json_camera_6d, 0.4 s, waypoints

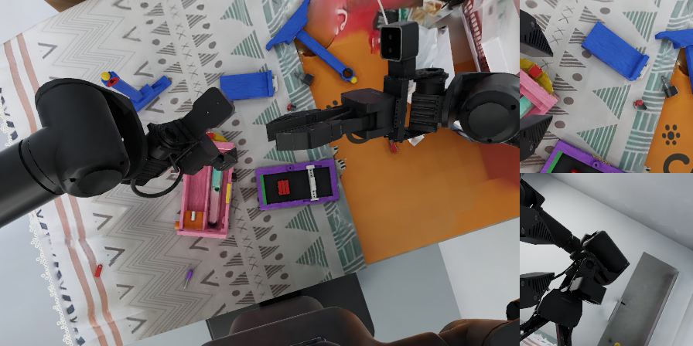R 28 -55 497, -94 27 -21, -31 -40 86, 35. L -84 -73 705, 22 -20 96, 61 79 3, 71. Camera 808, 1 1 -100
{"right": {"position": [0.028, -0.055, 0.497], "rotation": [-0.145, -0.876, -0.459, -0.311, -0.400, 0.862], "gripper": 0.035}, "left": {"position": [-0.084, -0.073, 0.705], "rotation": [0.758, -0.582, -0.294, 0.615, 0.788, 0.025], "gripper": 0.071}}

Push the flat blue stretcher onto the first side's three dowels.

{"right": {"position": [0.028, -0.055, 0.497], "rotation": [-0.147, -0.877, -0.458, -0.310, -0.398, 0.863], "gripper": 0.036}, "left": {"position": [-0.071, -0.177, 0.733], "rotation": [0.952, -0.176, -0.249, 0.184, 0.983, 0.008], "gripper": 0.072}}
